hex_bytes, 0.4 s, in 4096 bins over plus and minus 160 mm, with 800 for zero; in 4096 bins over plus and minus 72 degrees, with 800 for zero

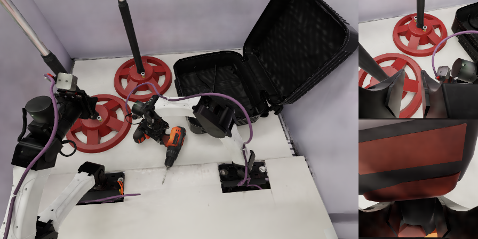R -111 847 385, -16 99 5, 50 4 86, 45. L -313 541 392, 18 22 96, 98 0 -18, 26. Camera 870, -2 87 49, 100 2 0

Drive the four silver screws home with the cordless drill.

78C7E79157E182082EFFF800800800800800800BB3
